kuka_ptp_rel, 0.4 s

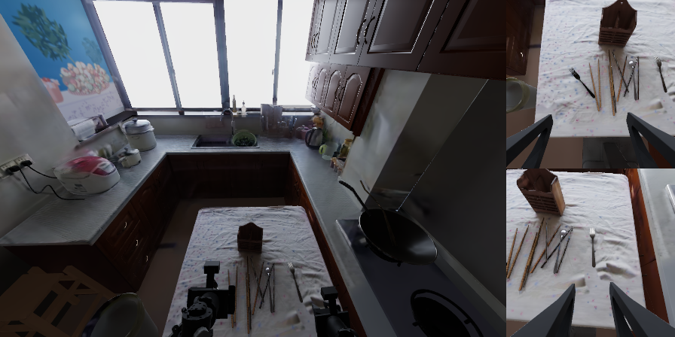R joints 35 -7 6 124 -4 -41 -4, 377 -179 258, 74 7 -67, 10 -99 0, 40. L joints -21 26 -17 -134 62 54 -59, 388 174 346, 61 1 -80, 1 -100 0, 89. Torso joints -40. Base. Head 0 33. Camera 153 58 985, 83 -1 -55, 0 -100 1

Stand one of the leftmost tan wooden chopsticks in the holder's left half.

R: GRIP(39.2)
SET_base({forward 19.3, left 1.6, turn_left 0.00})
